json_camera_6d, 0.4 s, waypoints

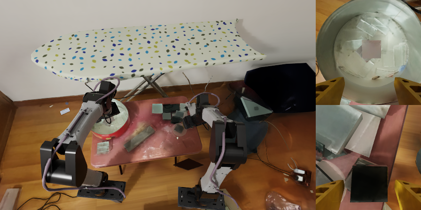R 194 101 957, -13 30 95, 94 -26 21, 64. L -259 46 836, -24 24 94, 86 -40 32, 63. Camera 868, 2 -57 -82
{"right": {"position": [0.194, 0.101, 0.957], "rotation": [-0.309, -0.919, 0.244, 0.942, -0.259, 0.214], "gripper": 0.064}, "left": {"position": [-0.259, 0.046, 0.836], "rotation": [-0.451, -0.886, 0.110, 0.861, -0.399, 0.316], "gripper": 0.063}}

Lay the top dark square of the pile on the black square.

{"right": {"position": [0.193, 0.100, 0.956], "rotation": [-0.307, -0.922, 0.237, 0.942, -0.258, 0.215], "gripper": 0.057}, "left": {"position": [-0.259, 0.046, 0.835], "rotation": [-0.452, -0.886, 0.109, 0.860, -0.400, 0.316], "gripper": 0.062}}
